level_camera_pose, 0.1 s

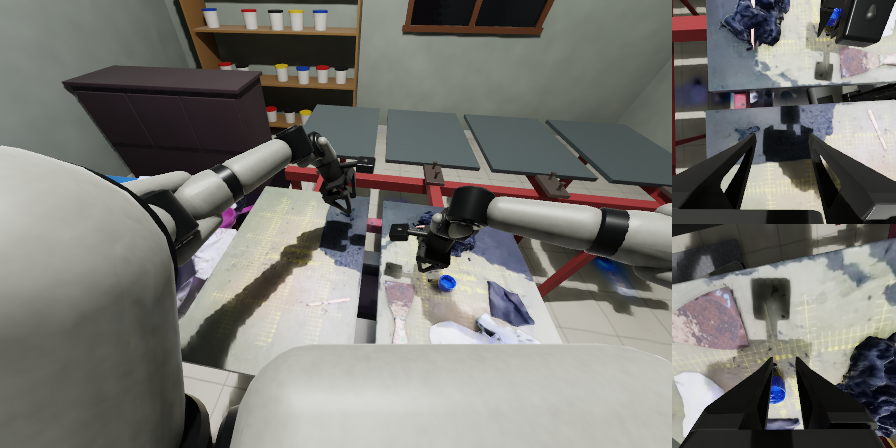R 228 514 354, -7 100 4, 34 -1 94, 27. L 39 424 496, 47 87 -12, -23 -1 -97, 64. Base. Camera 552, 0 72 70, 100 0 0
R557629338493600504534499594027 L510606374547587488477499403064 B500500500

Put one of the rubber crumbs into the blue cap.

R561629335494600504541499591028 L510606374547587488477499403065
